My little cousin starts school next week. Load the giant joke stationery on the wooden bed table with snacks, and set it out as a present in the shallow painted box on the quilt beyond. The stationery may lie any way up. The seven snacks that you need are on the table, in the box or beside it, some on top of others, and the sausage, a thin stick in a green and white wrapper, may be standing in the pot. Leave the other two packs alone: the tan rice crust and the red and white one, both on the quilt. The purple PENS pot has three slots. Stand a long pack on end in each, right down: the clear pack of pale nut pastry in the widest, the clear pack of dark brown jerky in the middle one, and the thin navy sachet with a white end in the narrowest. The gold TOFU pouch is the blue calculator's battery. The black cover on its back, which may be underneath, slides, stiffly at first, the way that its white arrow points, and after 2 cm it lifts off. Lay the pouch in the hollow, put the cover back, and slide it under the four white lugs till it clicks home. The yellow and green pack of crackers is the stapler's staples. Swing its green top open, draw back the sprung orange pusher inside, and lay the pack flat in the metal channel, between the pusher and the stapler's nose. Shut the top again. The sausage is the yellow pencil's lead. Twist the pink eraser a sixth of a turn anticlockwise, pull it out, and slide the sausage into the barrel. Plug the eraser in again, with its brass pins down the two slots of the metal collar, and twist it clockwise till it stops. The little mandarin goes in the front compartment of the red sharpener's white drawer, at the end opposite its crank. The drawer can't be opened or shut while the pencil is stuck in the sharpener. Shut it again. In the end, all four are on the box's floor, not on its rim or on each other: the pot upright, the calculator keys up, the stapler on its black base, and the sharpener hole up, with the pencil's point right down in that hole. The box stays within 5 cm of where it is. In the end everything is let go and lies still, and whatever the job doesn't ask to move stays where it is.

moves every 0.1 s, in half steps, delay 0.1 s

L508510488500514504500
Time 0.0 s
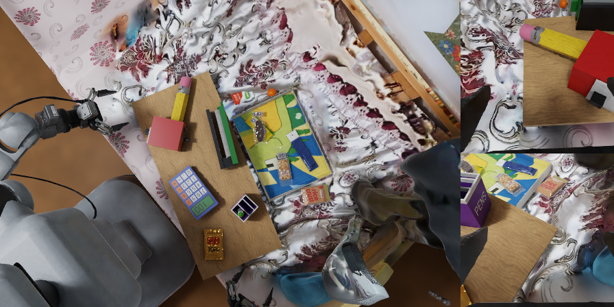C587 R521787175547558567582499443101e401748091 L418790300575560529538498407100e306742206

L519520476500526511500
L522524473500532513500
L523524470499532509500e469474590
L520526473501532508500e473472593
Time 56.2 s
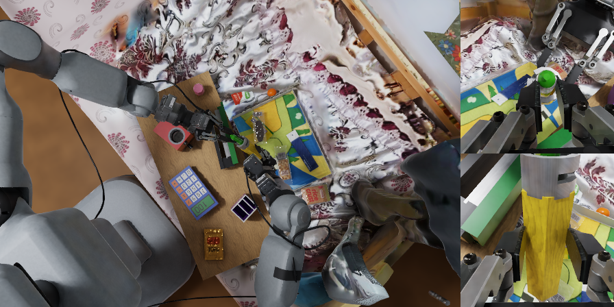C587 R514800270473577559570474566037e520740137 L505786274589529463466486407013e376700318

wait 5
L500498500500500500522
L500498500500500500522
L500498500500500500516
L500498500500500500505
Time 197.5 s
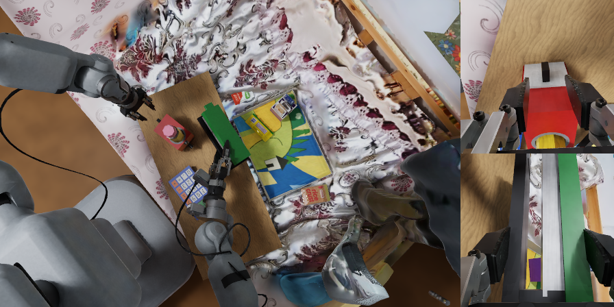C587 R493804274513535593541413527060e523733134 L435800295525595482562498578033e359658306

R498506507505498492490
R499500509505500496490e491516499
R499498509e491516499
R499498509
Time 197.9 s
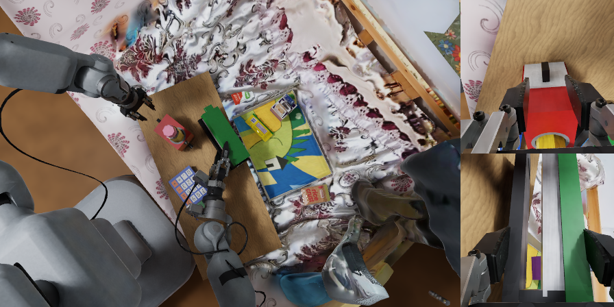C587 R492809274514534593536411527060e521736135 L435800295525595482562498578033e359658306

R500496511
R499498509
R500500506
R500504506
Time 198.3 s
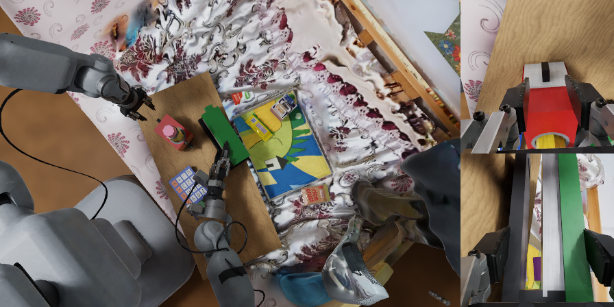C587 R492810274514532594536410525060e521738135 L435800295525595482562498578033e359658306

R500502504
hold
hold
hold
R498500501501500502514
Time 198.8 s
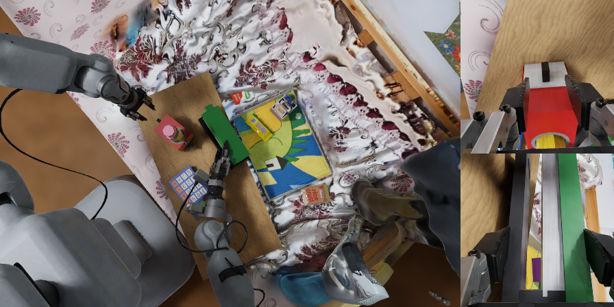C587 R493810275514531594536410525060e520738136 L435800295525595482562498578033e359658306

R498500501500500500513
R498500501500500500511
R499496503
R501496502
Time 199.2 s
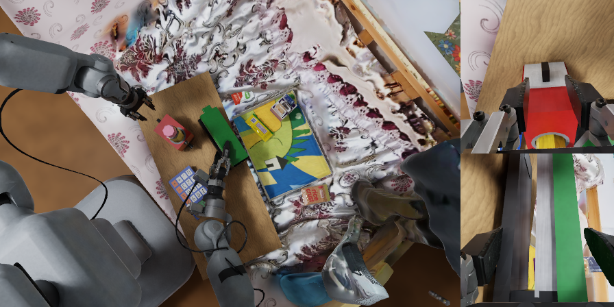C587 R492811275514532594536410525072e520738136 L435800295525595482562498578033e359658306

R501496502
R499496503
R499496503
R501496502
R501494502
R501494502
R501494502
R501494502
R501494502
R501496502
R497494492 L504504528494506496466
R496494482 L510508556486514490466
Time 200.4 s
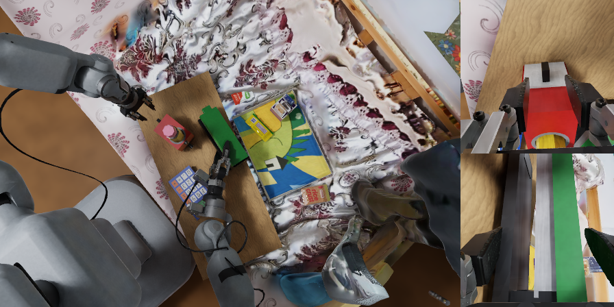C587 R492811275514532594536410525073e520738135 L436800295526595480564499577028e359659307

R496496478 L511512581485514488477
R497500475 L531512574487512488500
R497502474 L550514560487512488500
R497502474 L558512549487514488500
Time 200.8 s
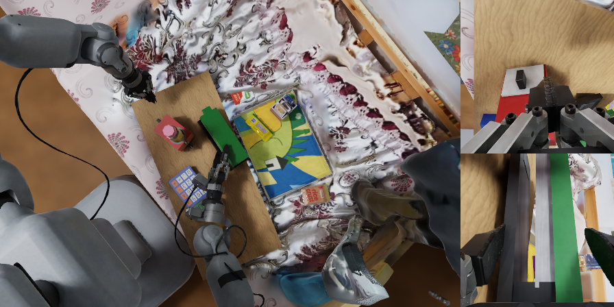C587 R492809270514531594536410524073e520737132 L442802307532588464573502568000e364666311

R495500476 L561514533490514489500
R496498478 L568514517490512489500
R495498476 L573512507489512487500
R498500482 L548510508493508492500
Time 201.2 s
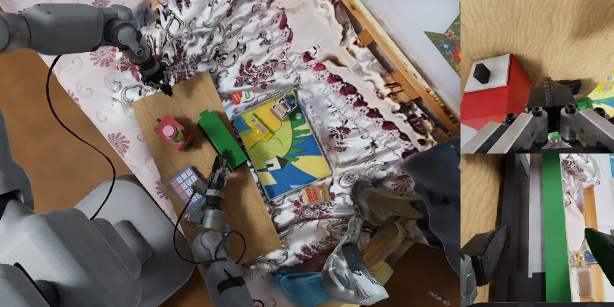C587 R491808267514531594536410524073e520735129 L454803311535582454579501561000e375673315

R495494476 L545508496493506494500
R493482470 L558506485492508490500
R494474466e493482458 L570508476490510489500
R496482478e493490469 L545508488493506494500
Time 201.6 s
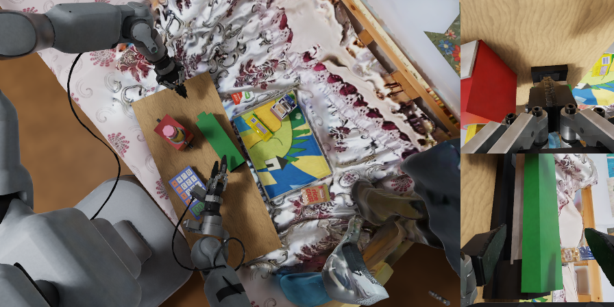C587 R490804261514531594536410524073e520732123 L467804308537575446583499556000e384680316

R493472470 L516506498e500524504
R489458459496500501500 Le482516504
R487450454
R489462470
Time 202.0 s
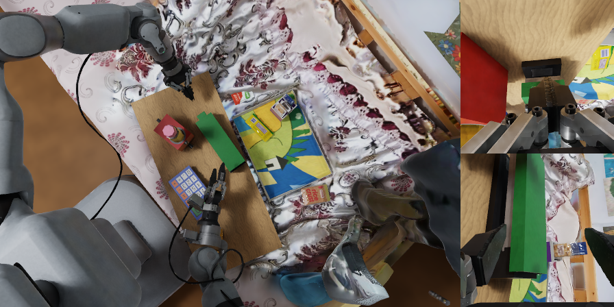C587 R489798256514532594536410525073e519728116 L469805308537575445583499555000e386684317

R488474473496498501500
R490478472
R490478474496498501500e487480464 Le486512503
R490484478e486486469 Le484514504
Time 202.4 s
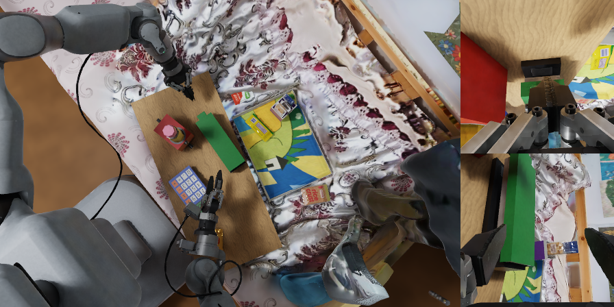C587 R487791250513533593536411527073e518722110 L469805308537575445584499555000e385684317

R496486482
R494492485
R495494487496500501500
R495496487
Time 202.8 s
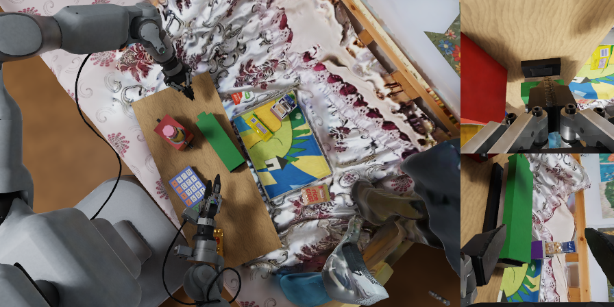C587 R486788247512534593537411528073e516720105 L469805308537575445583499555000e384686317

R498494488
R498496488
R498498488 Le488510502
R499500492 Le488510502
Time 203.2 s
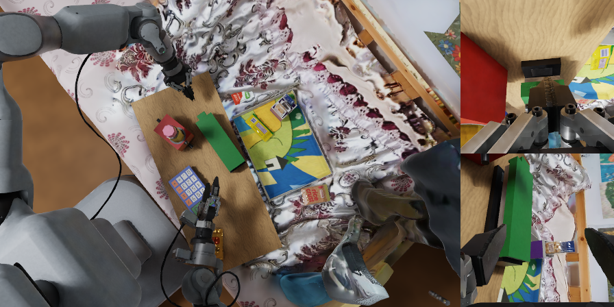C587 R485786246512535593537411528073e515718103 L469805308537575445584499555000e383686317

R500504496
R501506497
R500506496
R500506496
R501506497
R501506497
R501506497
R501506497
R501506497
R501506497
R501504497
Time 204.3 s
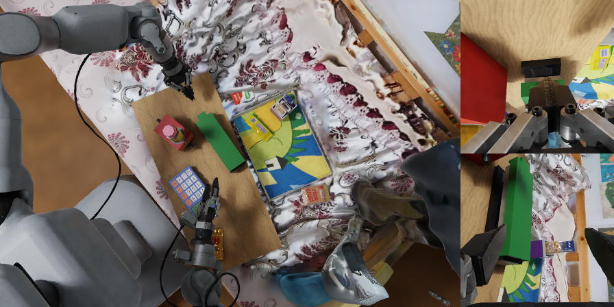C587 R485786245512535593537412529073e515717103 L469805308537575445583499555000e382687317

hold
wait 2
L509518479
L521538458500496500500
L518540451499496503500
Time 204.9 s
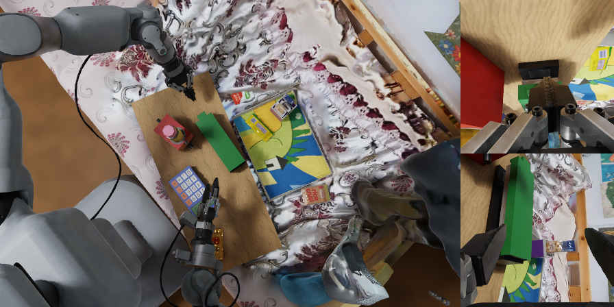C587 R485786245512535593537412529073e515717103 L472808305539575447582498557000e384688317

L513538455
L520538461
L515530467
L512516474
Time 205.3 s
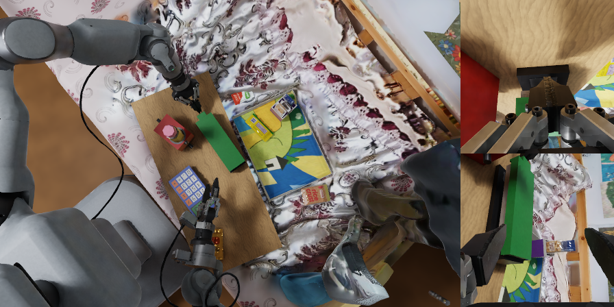C587 R485786245512535593537412529073e515717103 L474815298538575447582499557000e388690317

L508486488
L505462492
L506446498
L507442495
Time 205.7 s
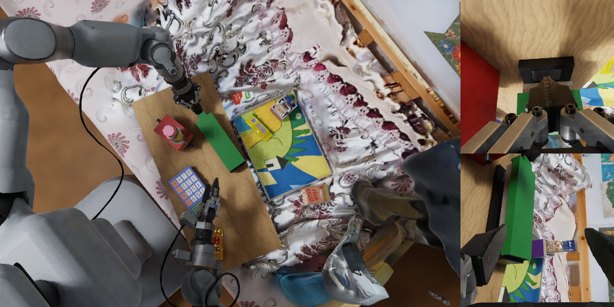C587 R485786245512535593537412529073e515717103 L475811296538576447582500557000e387688317

L508440493
L509438490
L513430484
L518422479
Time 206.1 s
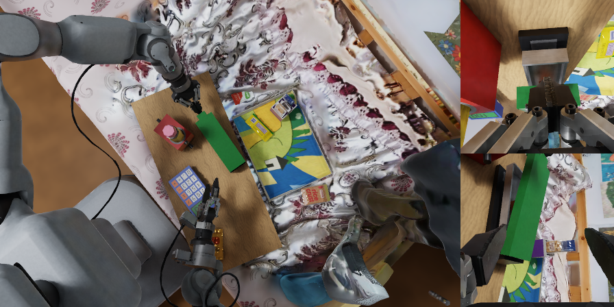C587 R485786245512535593537412529073e515717103 L476801295538576447582500557000e384683317

L524418472
L526420467
L529424462
L530426459
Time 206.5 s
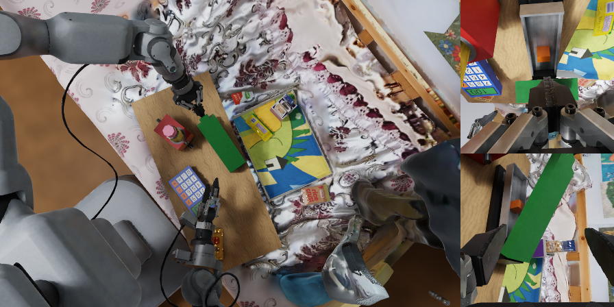C587 R485786245512535593537412529073e515717103 L480787290538576447582500558000e381675315

L534432453
L536434448
L539442443
L541448442e524464485
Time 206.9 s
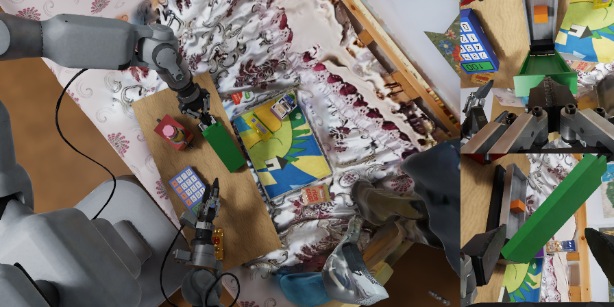C587 R485786245512535593537412529073e515717103 L486774282538576447582500558000e382669313

L540456441e529466485
L538464441
L524478461
L525482459
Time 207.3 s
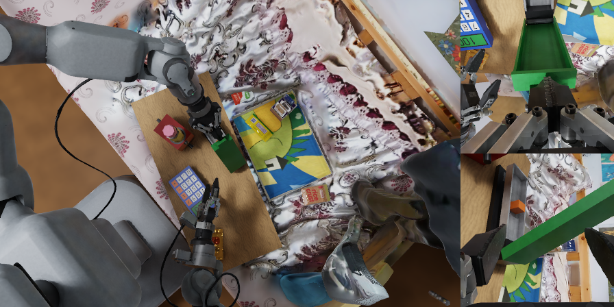C587 R485786245512535593537412529073e515717103 L494766271538575447582499557000e387664311

L534482449
L526486454
L524492455
L534492447
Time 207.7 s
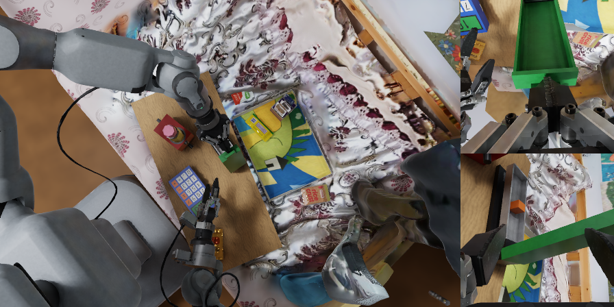C587 R485786245512535593537412529073e515717103 L500763263538575447582499558000e393662309

L526494454
L521498465
L524502466
L524500461
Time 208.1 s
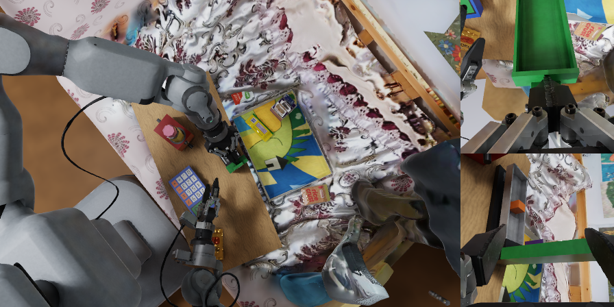C587 R485786245512535593537412529073e515717103 L505762255538575447582499557000e398661307

L520498467
L500480500
L481462530
L486470531
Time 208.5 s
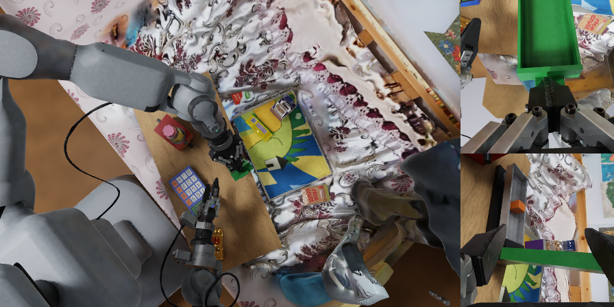C587 R485786245512535593537412529073e515717103 L506760252537575446582500557000e401661306

L495490510
hold
hold
hold
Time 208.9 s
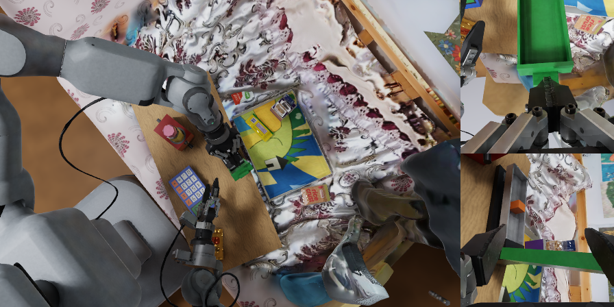C587 R485786245512535593537412529073e515717103 L505758254538575446582499557000e398659307

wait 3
L509506529505494502540
L517512558510490505540
L522512566510490503540
L519528557507494502538
L516548549505494502525
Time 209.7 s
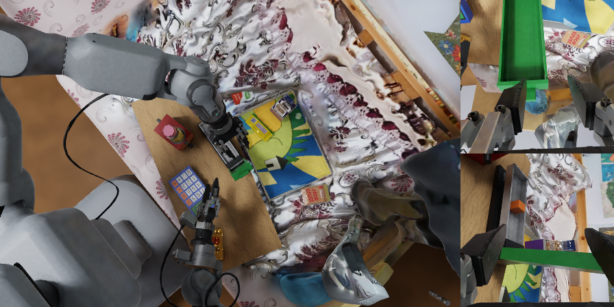C587 R485786245512535593537412529073e515717103 L509761266540579453579497562050e399660306

L512560545504494505514
L510542533
L511544530503498501500
L512554534503498501500
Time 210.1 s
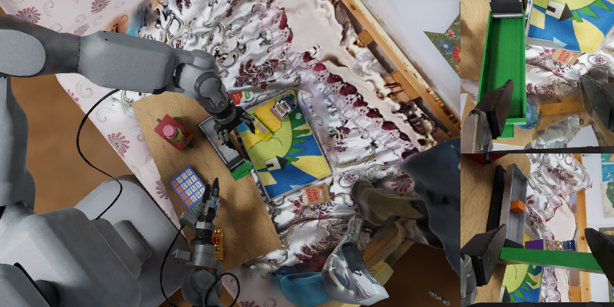C587 R485786245512535593537412529073e515717103 L511770273539581456577497563064e404664307

L511566541503496503500
L507546530
L508546527503496501500
L512556532
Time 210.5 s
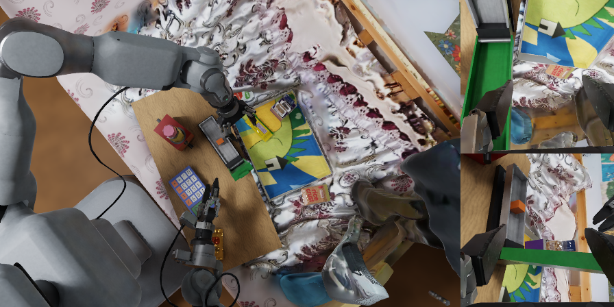C587 R485786245512535593537412529073e515717103 L512780279539582459576497565064e407669308

L509568535503496503500
L505550526e525520497
L508546523503498501500
L510558528504498500500
